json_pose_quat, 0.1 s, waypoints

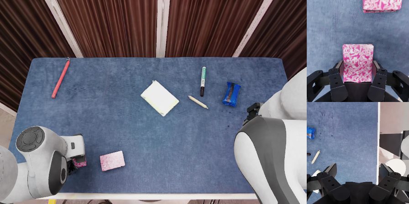R 325 -256 311, -2 0 -100, -100 3 2, 85. L 315 303 18, 0 0 -100, -97 -25 0, 54. Camera 181 -1 884, 40 0 -91, 1 -100 1
{"right": {"position": [0.325, -0.256, 0.311], "rotation": [0.009, 0.698, -0.716, -0.006], "gripper": 0.085}, "left": {"position": [0.315, 0.303, 0.018], "rotation": [0.001, -0.791, 0.611, 0.000], "gripper": 0.054}}

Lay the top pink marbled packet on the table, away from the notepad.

{"left": {"rotation": [0.000, -0.788, 0.616, 0.002], "gripper": 0.085}}
